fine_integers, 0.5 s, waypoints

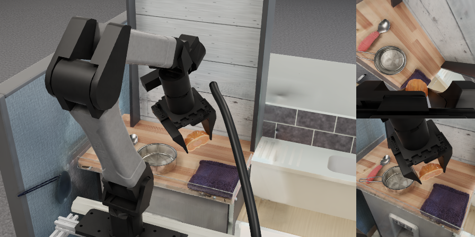R 240 -57 92, 40 -2 -91, 69 -65 32, 58. Camera -602 -344 647, 81 32 -49, 37 -93 0
23983,-5747,9190,26412,12005,5453,5773

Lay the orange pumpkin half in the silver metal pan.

24662,4560,7435,29926,10817,11968,5327
